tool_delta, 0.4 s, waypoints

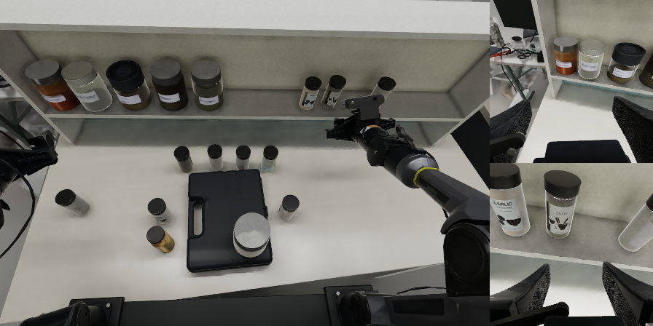R 303 507 448, 5 54 84, 98 -20 8, 60. L -410 385 265, -27 41 87, 96 -1 29, 97. Camera 694, 3 86 52, 100 -3 0

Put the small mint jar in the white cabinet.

R460413505549522477501 L500500500500500500499
